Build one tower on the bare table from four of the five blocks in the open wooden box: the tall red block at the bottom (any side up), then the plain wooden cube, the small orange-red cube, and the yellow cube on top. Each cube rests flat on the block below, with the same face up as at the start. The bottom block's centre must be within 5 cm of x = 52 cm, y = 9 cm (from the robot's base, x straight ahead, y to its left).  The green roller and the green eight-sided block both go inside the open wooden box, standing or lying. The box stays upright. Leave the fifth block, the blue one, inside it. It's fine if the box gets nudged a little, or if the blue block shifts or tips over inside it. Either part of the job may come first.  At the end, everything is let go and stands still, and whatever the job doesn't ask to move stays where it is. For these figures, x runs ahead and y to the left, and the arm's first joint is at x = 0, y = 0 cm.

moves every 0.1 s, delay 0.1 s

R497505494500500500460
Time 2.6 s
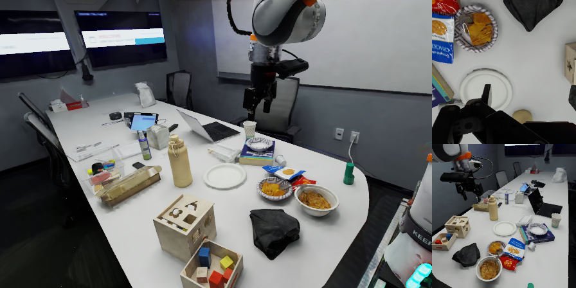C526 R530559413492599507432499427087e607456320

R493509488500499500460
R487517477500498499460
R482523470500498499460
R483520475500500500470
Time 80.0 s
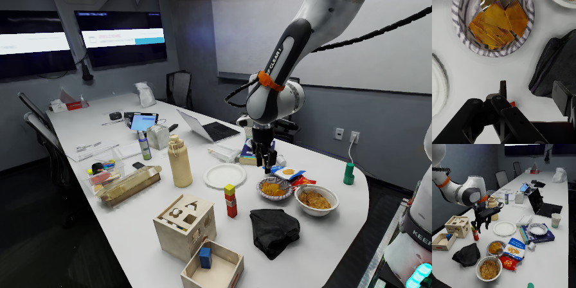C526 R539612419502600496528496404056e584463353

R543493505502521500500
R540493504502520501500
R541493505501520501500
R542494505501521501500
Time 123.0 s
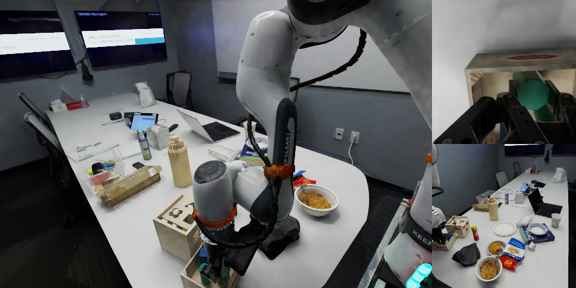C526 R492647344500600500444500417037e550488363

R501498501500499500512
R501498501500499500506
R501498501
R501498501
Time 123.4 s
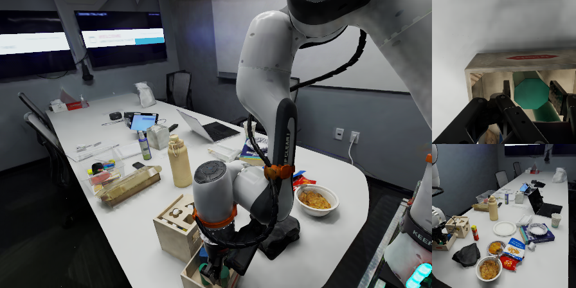C526 R492647344500600500444500417049e550488363

R501498501
R501498501
R501498501
R501498501
R501498501
R501498501
R501498500
R502498500
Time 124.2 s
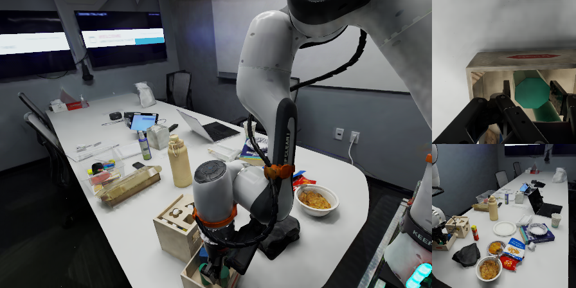C526 R491647344500600500445500417049e550488363

R502499499
R502499498
R502499498
R502499499
hold
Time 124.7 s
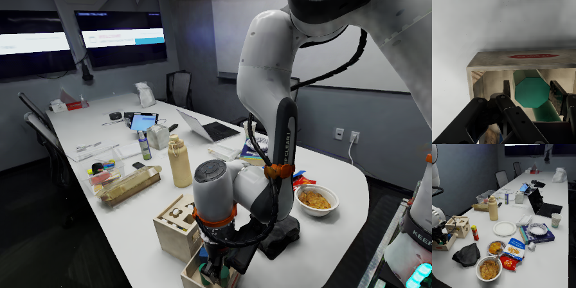C526 R492647344500600500445500416049e551488363

hold
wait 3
R503494499
R507487498
R508474498
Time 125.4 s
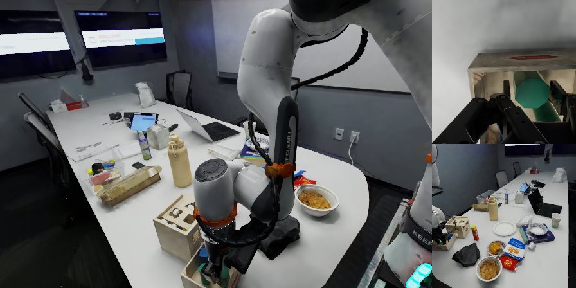C526 R492646344500600500445500416049e552487363

R508463499
R508449501
R509440504
R509440506504500498539
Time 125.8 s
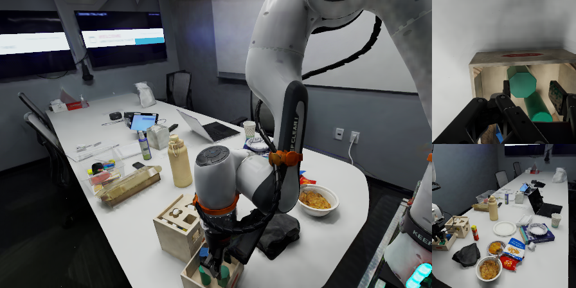C526 R492634342498600497445496417049e560479361

R508444507504500498539
R503456507504500498537
R498466507503500498528
R497480506503500498520
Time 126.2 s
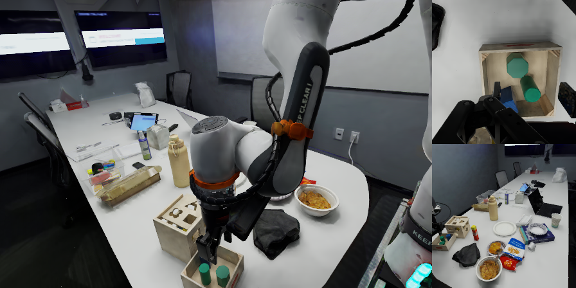C526 R492620342498600499444498417073e569470355

R498489504502500498511
R499495503
R499498502
R498498502
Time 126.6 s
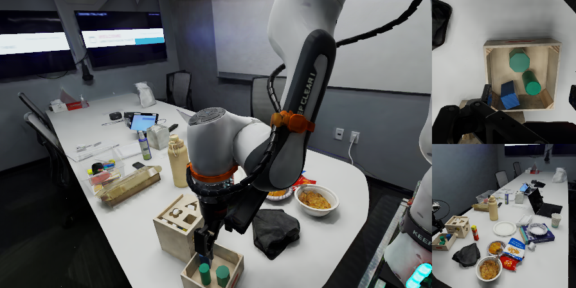C526 R492617343499600500445500417088e571467352

R498497501
R497497501
R496497501
R496498502
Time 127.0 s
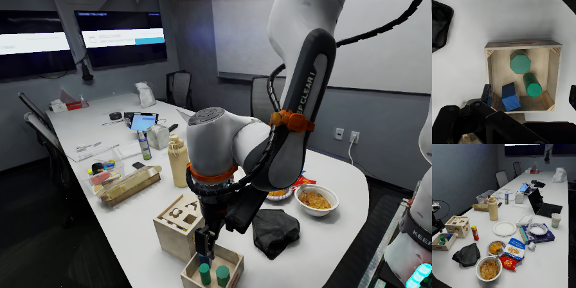C526 R493617343500600500444500417088e571467352

R496499502
R498500501
hold
hold
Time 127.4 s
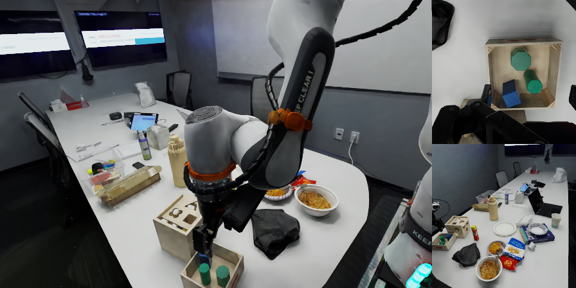C526 R492616344500600501444501417088e571467352

hold
hold
hold
hold
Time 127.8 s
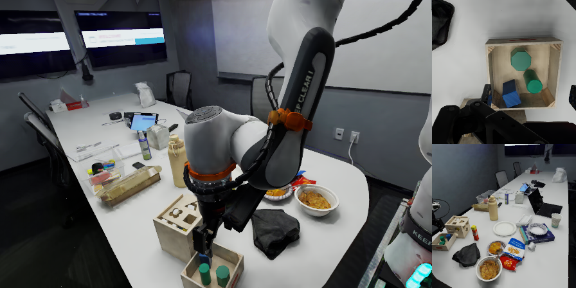C526 R492616344500600501444501417088e571467352

hold
hold
hold
hold
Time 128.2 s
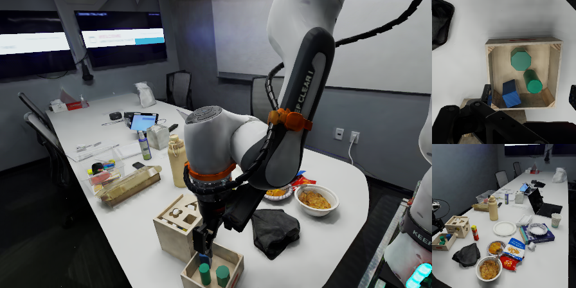C526 R492616344500600501444501417088e571467352

hold
hold
hold
hold
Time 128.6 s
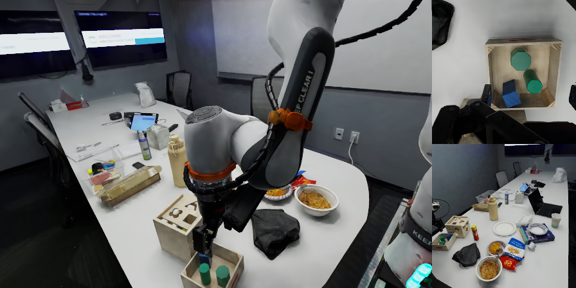C526 R492616344500600501444501417088e571467352

done
